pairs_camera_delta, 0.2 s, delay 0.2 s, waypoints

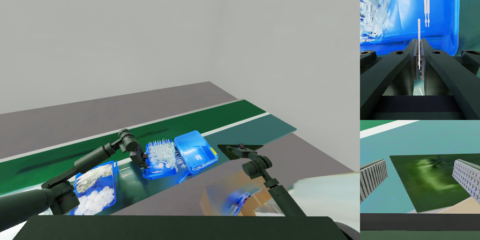R 413 216 901, -1 3 100, 100 4 1, 85. L -241 327 809, 12 75 65, 11 64 -76, 2. Base. Camera 835, 0 -78 -63

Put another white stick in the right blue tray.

R: position x=+0 y=+0 z=+0 | L: position x=+28 y=-8 z=-4 rotation rx=-0.5 ry=-0.1 rz=-1.9 grip=-2 | base forward=+0 left=+0 turn_left=+0.0
